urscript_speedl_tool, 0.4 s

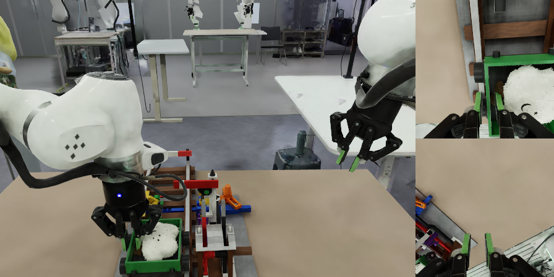R 286 317 549, -18 98 11, 72 21 -66, 19. L -160 463 475, 0 100 -1, 100 0 4, 17. Camera 557, 0 43 90, 100 1 0

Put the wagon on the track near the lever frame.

speedl(in_tool([0.000, 0.000, 0.000, 0.00, 0.00, 0.00]), a=5) # right
rq_move(197) # right
speedl(in_tool([0.002, 0.000, -0.066, 0.00, 0.00, 0.00]), a=5) # left
rq_move(202) # left
